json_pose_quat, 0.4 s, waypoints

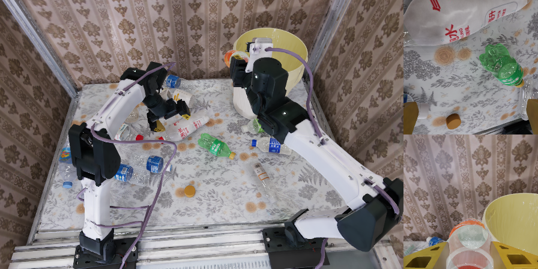R 410 -158 417, 99 6 -9, 5 -99 -10, 34. L 396 68 158, -2 -40 -92, 15 -91 39, 92. Camera -117 -11 860, 54 -2 -84, -7 -100 -2
{"right": {"position": [0.410, -0.158, 0.417], "rotation": [0.057, -0.737, 0.015, -0.674], "gripper": 0.034}, "left": {"position": [0.396, 0.068, 0.158], "rotation": [0.203, 0.976, 0.074, -0.024], "gripper": 0.092}}

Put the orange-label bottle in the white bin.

{"right": {"position": [0.449, -0.198, 0.442], "rotation": [0.044, -0.744, 0.051, -0.665], "gripper": 0.000}, "left": {"position": [0.390, 0.052, 0.162], "rotation": [0.193, 0.979, -0.067, 0.010], "gripper": 0.093}}
